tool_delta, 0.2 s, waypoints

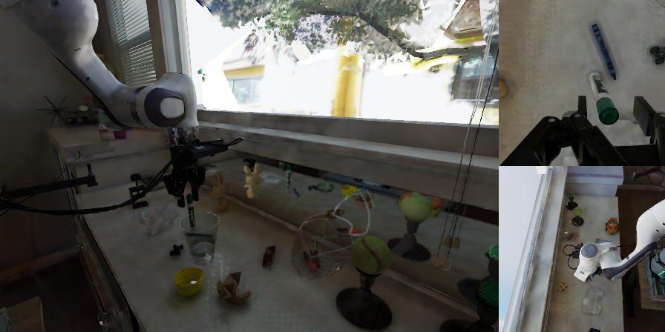R -185 294 654, -2 100 0, -55 -1 -83, 50. Camera 396, -1 28 96, 100 2 0

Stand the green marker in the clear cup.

R501496505502501499460
